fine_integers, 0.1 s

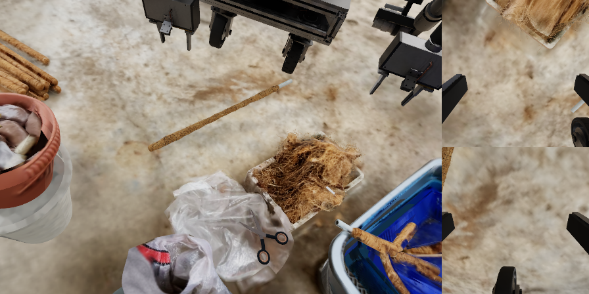R 445 -216 236, -8 12 -99, -6 -99 -11, 82. L 470 410 330, 0 0 -100, -2 -100 0, 82. Camera 1187 74 878, -56 -5 -83, -31 94 16
44466,-21592,23556,-30211,903,1335,8200,46987,40970,32953,31406,-310,-13,8171

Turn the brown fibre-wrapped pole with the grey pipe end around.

44085,-13076,20284,-30120,1740,1965,8200,46990,40969,32953,31414,-321,-24,8171
